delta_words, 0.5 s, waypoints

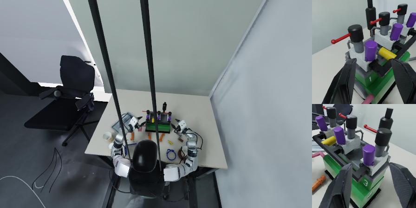R 155 790 468, -61 17 77, 76 -14 64, 45. L -80 788 485, 74 17 66, 64 13 -76, 44. Camera 1026, 2 77 63, 100 -2 0

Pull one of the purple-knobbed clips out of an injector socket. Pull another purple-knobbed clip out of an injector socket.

R left 25 down 8 away 32 tipaway 1 cw 1 tipright 1 close 1 L right 29 down 9 away 28 tipaway 1 ccw 1 tipleft 1 close 1
